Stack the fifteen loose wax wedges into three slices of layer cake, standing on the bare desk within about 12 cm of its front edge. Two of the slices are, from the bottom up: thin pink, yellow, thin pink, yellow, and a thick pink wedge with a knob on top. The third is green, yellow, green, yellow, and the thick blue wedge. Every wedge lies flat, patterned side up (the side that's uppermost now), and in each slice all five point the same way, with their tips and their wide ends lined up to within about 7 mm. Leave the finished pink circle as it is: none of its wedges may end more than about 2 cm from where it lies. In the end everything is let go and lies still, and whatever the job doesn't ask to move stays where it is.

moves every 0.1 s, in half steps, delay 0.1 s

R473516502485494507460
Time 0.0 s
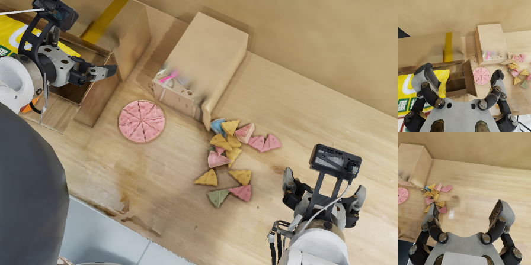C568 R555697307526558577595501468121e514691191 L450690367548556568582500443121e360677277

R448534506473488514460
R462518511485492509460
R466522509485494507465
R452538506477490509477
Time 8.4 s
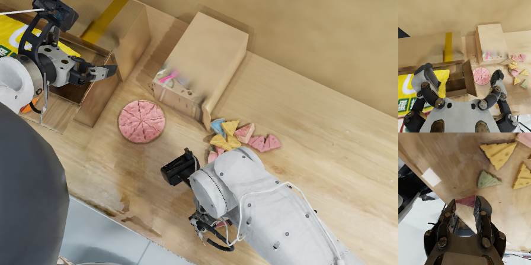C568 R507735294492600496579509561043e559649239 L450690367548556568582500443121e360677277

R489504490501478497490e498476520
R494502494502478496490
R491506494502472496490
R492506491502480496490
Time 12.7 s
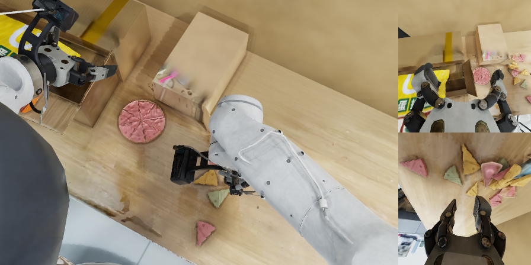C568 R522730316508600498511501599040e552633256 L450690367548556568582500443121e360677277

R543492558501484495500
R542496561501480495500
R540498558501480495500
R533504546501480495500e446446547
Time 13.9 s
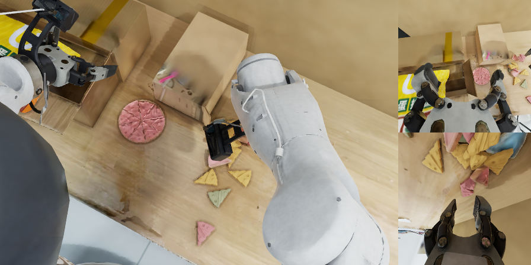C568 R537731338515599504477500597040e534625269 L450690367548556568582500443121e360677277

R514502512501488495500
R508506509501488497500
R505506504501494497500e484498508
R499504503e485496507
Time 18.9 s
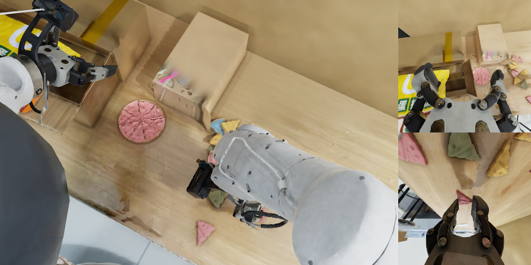C568 R531733299518598491547499588029e540607264 L450690367548556568582500443121e360677277

R482510443499540503490
R483510449499538503490
R486510454499538503490
R490506471498522501490
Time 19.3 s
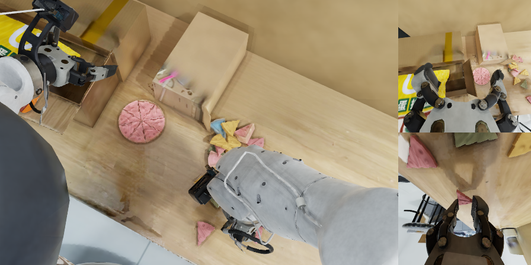C568 R528735289514598487571499571029e546608261 L450690367548556568582500443121e360677277

R492504475498522501490
R490504476498528501490
R491506477498522501490
R491506482499520503490e521516485
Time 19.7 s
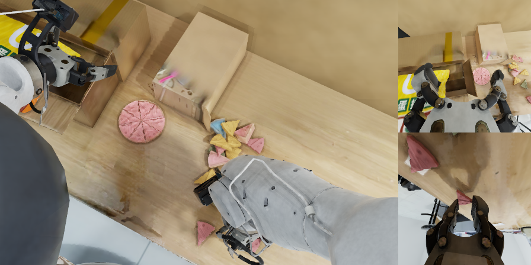C568 R527736284512598485582499557029e549610258 L450690367548556568582500443121e360677277

R492504484499524503490e525516483
R493504481498524501490
R493504488500516500490
R493506488498520501490
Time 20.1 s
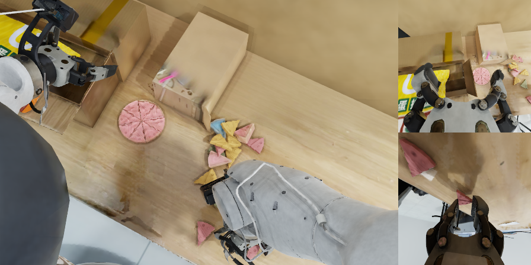C568 R527737281509598483590499544029e552613256 L450690367548556568582500443121e360677277

R494506487499530503490
R497506490501526502490
R497502495500512500490
R493500497
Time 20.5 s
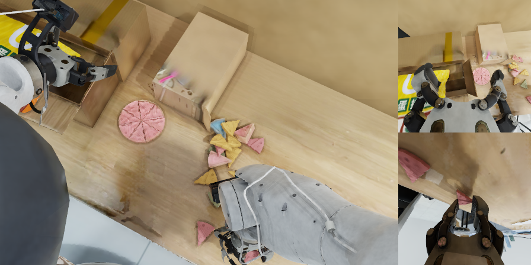C568 R526738279506598482596500529029e554614254 L450690367548556568582500443121e360677277

R496500498
R496500498
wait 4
R497504502500498500490
R496508505499496498490
R497508507
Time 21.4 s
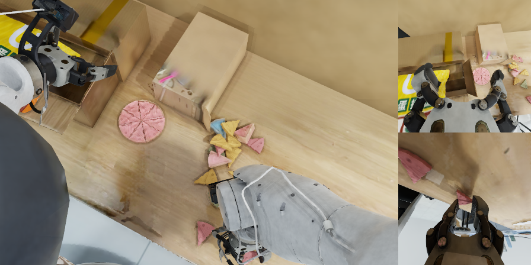C568 R525739279506598481596500529029e554615255 L450690367548556568582500443121e360677277

R500506504
R501506502
R501506502500498500514
R501504502500498500512
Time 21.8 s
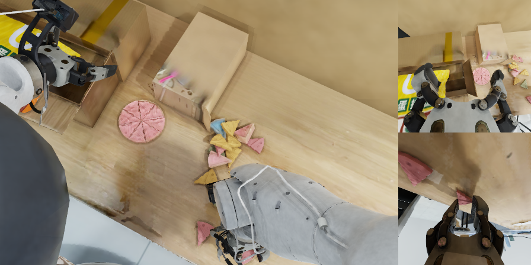C568 R525740280506598481595499530030e553616256 L450690367548556568582500443121e360677277

R504502502502500499509
hold
hold
hold
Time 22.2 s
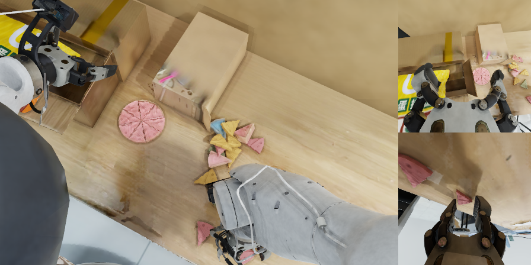C568 R525740280507598482595499530040e553616256 L450690367548556568582500443121e360677277

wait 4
R498486501
R499474503
R498468524501486502500
R498468543504470502500
R501474563505464501500
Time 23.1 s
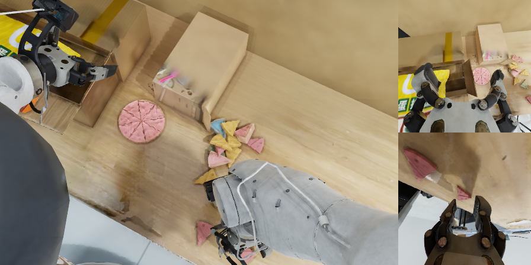C568 R525736282507598482593500537040e552613256 L450690367548556568582500443121e360677277

R503480566505466501500
R501484567507466503500e487500513
R501488563507466503500e489504509
R500492558505466504500
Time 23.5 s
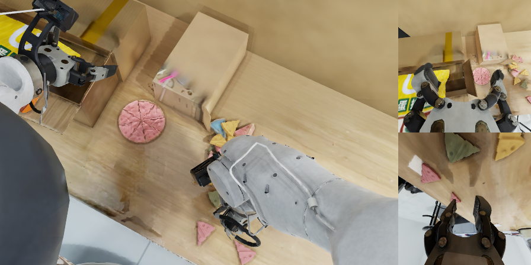C568 R525732294509599488580500560040e549611259 L450690367548556568582500443121e360677277

R500496554504466502500
R499498552504466502500
R498500546505466504500
R500500542505466504500
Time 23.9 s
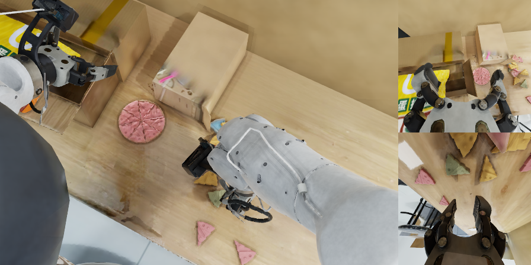C568 R525732305509599493562500579040e545612262 L450690367548556568582500443121e360677277

R501502539502466503500
R501502537502466503500e498518504
R501504532503466505500e503518501
R496504528502466508500
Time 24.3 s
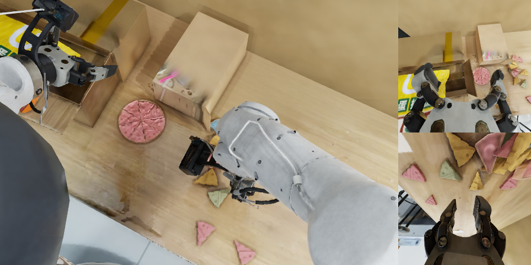C568 R525732312507600497539500592040e544613263 L450690367548556568582500443121e360677277

R498504527501466506500
R500504523500466504500
R502506518500468504500
R502504511501482502500
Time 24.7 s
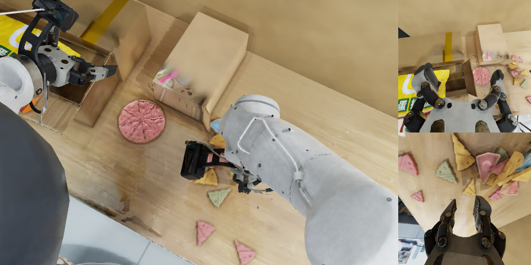C568 R525733317503600499514500599040e543615264 L450690367548556568582500443121e360677277

R500508504501488502500
R499512505499486503500
R500514504499484503500
R501514506501484502500
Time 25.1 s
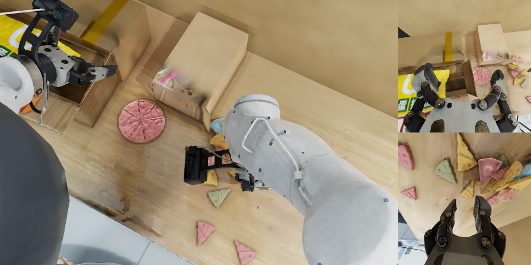C568 R525734318501600500502500600040e543617264 L450690367548556568582500443121e360677277

R499510503500490500500
R500506500
hold
hold
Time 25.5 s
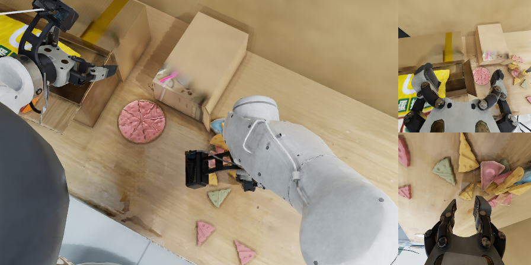C568 R525736319501600500496500600040e543618264 L450690367548556568582500443121e360677277

hold
R500506500
R498512501
R498512501501498502500
R500512500
R503512501
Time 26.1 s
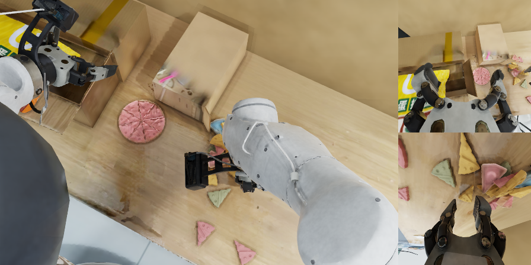C568 R524738319500600501495499600040e542620265 L450690367548556568582500443121e360677277

R502512499e488502507
R500510500e486500508
R501508502
R502504503500502500480
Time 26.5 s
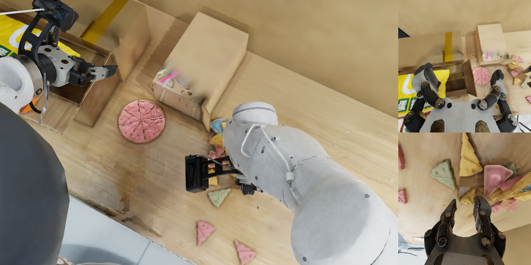C568 R524740319500600500495500600040e541620265 L450690367548556568582500443121e360677277

R500502500500500500480
R500500500500500500487
R500500500500500500491
R500500500500500500492
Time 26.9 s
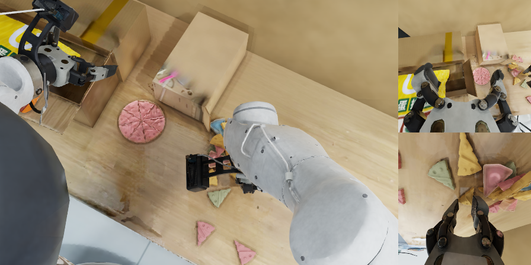C568 R525741319500600501495499600029e541620265 L450690367548556568582500443121e360677277

R500500500500500500492
R500474500
R500450500
R491452494500484500490
R482468483500468500490
R473482467500462500490
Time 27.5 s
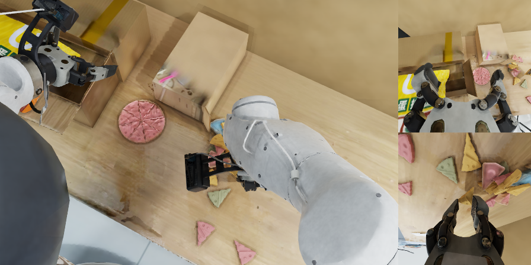C568 R524734318500600500487500599029e542615264 L450690367548556568582500443121e360677277

R471488464500462500490
R470492462500462500490
R474494465500462500490
R475496466498462501490
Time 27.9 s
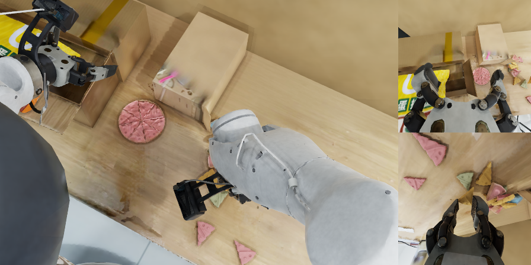C568 R518732311500600501460500592029e543610263 L450690367548556568582500443121e360677277

R476498468498462501490e486476504
R478498471500462500490e483476506
R481498472501462497490
R481500472500462500490
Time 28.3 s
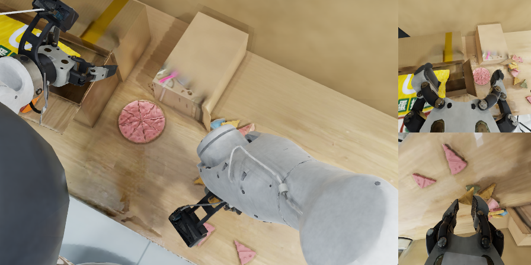C568 R513732305500600501436500577029e541606264 L450690367548556568582500443121e360677277

R479502473498462501490
R484502477499462498490
R485502479500460500490
R486502481500462500490
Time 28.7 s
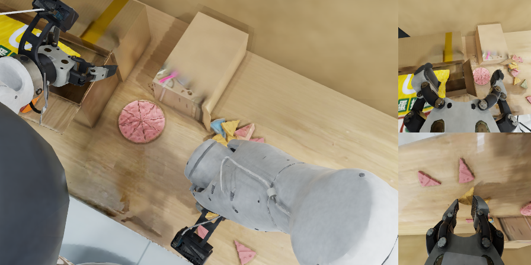C568 R509732300500600500417500556029e538604265 L450690367548556568582500443121e360677277

R489502481499464498490
R491502489500478500490
R495502491500478500490
R494502490500470500490
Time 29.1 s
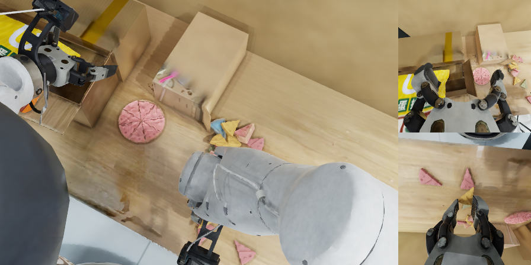C568 R507733297500600500407500537029e535602266 L450690367548556568582500443121e360677277

R495502491499478498490
R496502493499476498490e497500502
R493502493500466500490e494498501
R489506490501462502490
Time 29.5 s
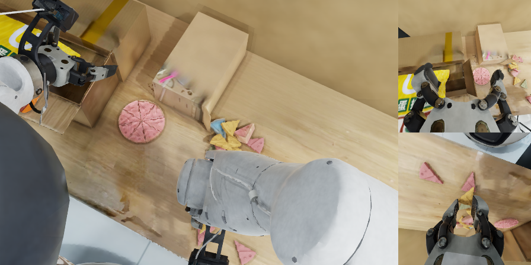C568 R506734295500600500401500517029e533601267 L450690367548556568582500443121e360677277

R495508491500462500490
R500504496499478498490
hold
R502498503
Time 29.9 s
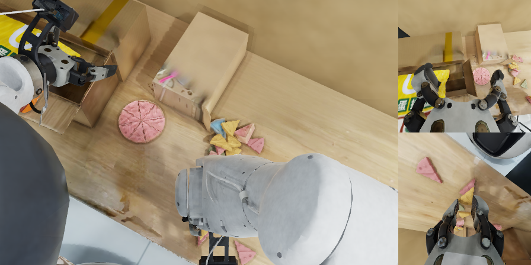C568 R505735294500600500400500497029e531601268 L450690367548556568582500443121e360677277

R502498503
R502498503
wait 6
R497502495
R497506490501502502490
R493508485
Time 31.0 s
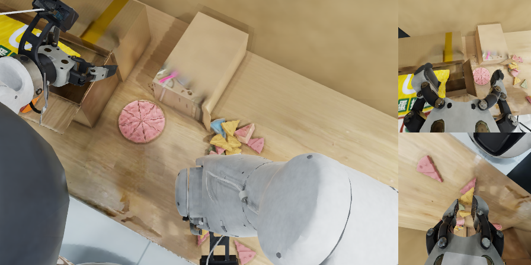C568 R505735294500600501400500497029e531601268 L450690367548556568582500443121e360677277

R494508483
R494512487
R498516492
R499514494
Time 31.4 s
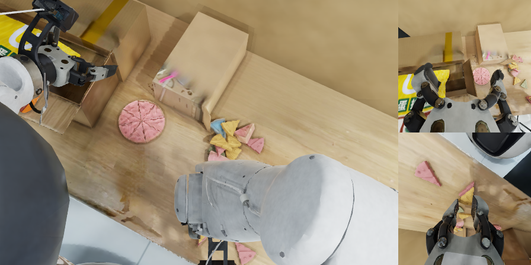C568 R504736292500600501400500497029e531602268 L450690367548556568582500443121e360677277

R499512498
R499506498
R499504498
hold
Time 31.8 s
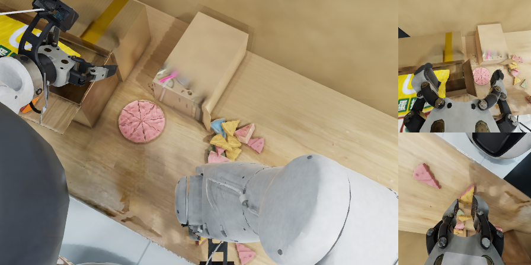C568 R504738292500600500400500498029e531603268 L450690367548556568582500443121e360677277

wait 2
R499502498498500501514
R499500498498500501512
R499500498500500500509
hold
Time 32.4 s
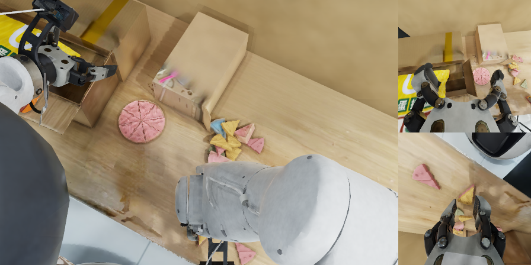C568 R504738292499600500400499498040e531604268 L450690367548556568582500443121e360677277

hold
hold
hold
hold
hold
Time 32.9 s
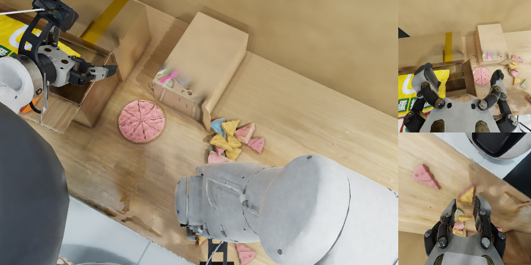C568 R504738292499600500400500498040e531603268 L450690367548556568582500443121e360677277

hold
R500488500
R500476500
R500472531500496500515
R499474559500490500515
R500480566504490500509
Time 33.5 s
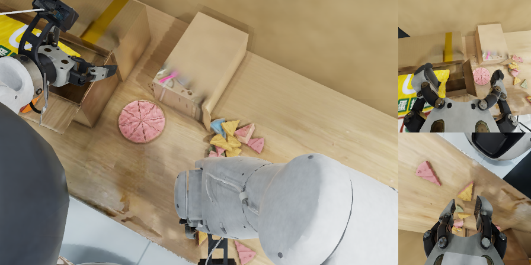C568 R504734294499600499400499495050e530601268 L450690367548556568582500443121e360677277

R500492566504490500500
R500500561500488500500
R500504558502488499500
R503504543502492499500
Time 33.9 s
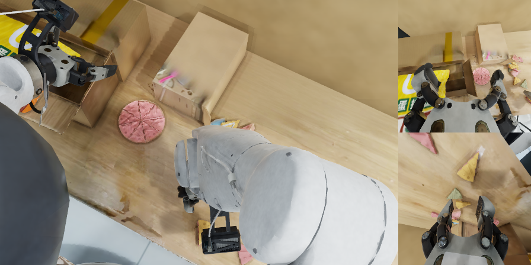C568 R503733307499600500401499487054e526602270 L450690367548556568582500443121e360677277

R503506531500492500500e503524505
R502510527499490498500e505526504
R498510524500492500500
R496508521501492502500
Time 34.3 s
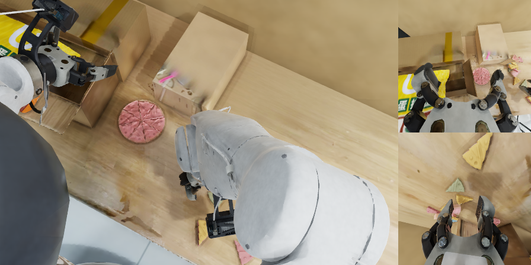C568 R504734313500600500402500480054e526606271 L450690367548556568582500443121e360677277

R499506517500494500500
R501506513499494498500
R501506513500494500500
R502506515500494500500e509518499
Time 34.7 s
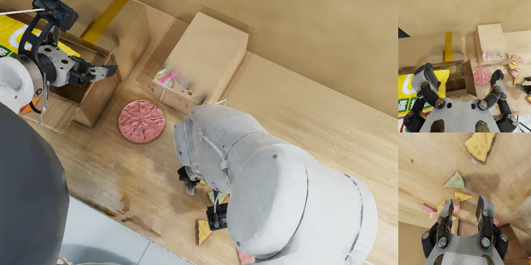C568 R503735316499600500403499476054e524609272 L450690367548556568582500443121e360677277

R503504512e512518500
R499502505
R499500503
hold
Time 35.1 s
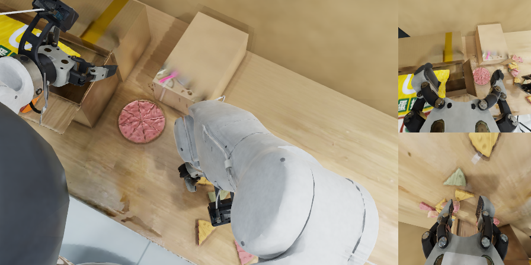C568 R503736318499600500404499474054e525611272 L450690367548556568582500443121e360677277

hold
R503506501
R503512501500498500500
R502514499
R500514500
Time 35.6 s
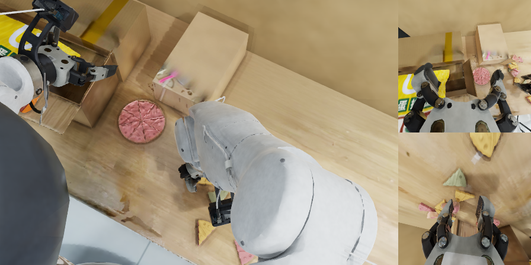C568 R504737318499600500404499473054e526612272 L450690367548556568582500443121e360677277

R500514500
R501512502e512518497
R503510501e514518496
R498512501
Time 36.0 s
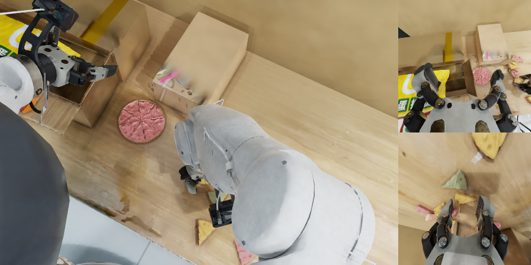C568 R504739318500600500404500473054e526615272 L450690367548556568582500443121e360677277

R500508500499500503480
R500502500499500503480
R503500501500500500487
R501500502500500500493
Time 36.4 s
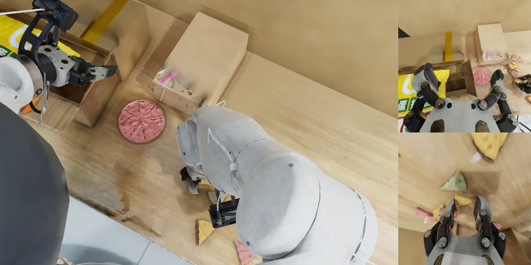C568 R503741318498600500404498473043e527616272 L450690367548556568582500443121e360677277

R501500502500500500493
R501500502500500500493
hold
R500464500
R500426500
R513432483502516499490
R525460461502530499490
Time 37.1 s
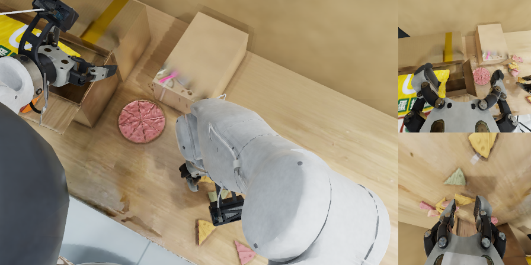C568 R504733317499600500403499475043e529610270 L450690367548556568582500443121e360677277

R528484438498534501490
R529490436500534500490
R529496436500534500490
R527498437498536501490
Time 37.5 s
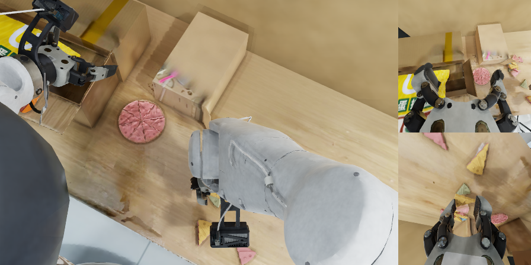C568 R510729306499600501400499499043e538604265 L450690367548556568582500443121e360677277

R526502442498536501490
R523504446500536500490
R521506450500534500490e552516462
R517506452498534501490e549518461
